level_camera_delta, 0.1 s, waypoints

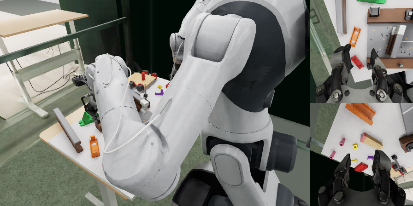R 128 547 870, 3 100 2, -100 3 -9, 50. L -214 482 591, -33 87 37, 75 0 66, 39. Camera 698, 0 60 80, 100 0 0

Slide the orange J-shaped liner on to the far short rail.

R510506486502489500501 L500500500500500500501
